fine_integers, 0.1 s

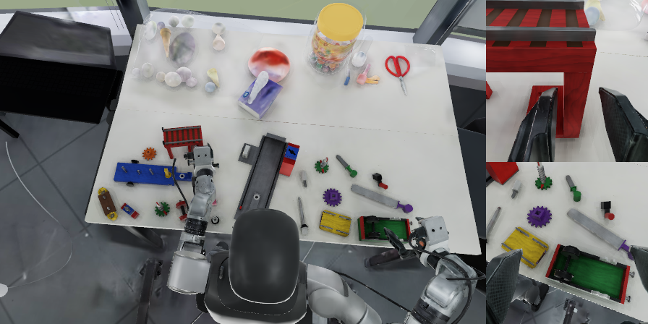R 166 -360 185, 73 31 -61, 38 -92 -1, 86. L 396 190 49, 94 22 -27, 22 -98 -3, 31. Camera -41 37 993, 39 2 -92, 9 -100 2
16642,-36036,18467,-26212,-5121,-12782,8560,39635,19029,4928,-23686,-2366,-17985,3117

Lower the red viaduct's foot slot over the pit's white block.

16655,-36009,18467,-26200,-5117,-12798,8560,39914,19450,4898,-23619,-2399,-17956,3026
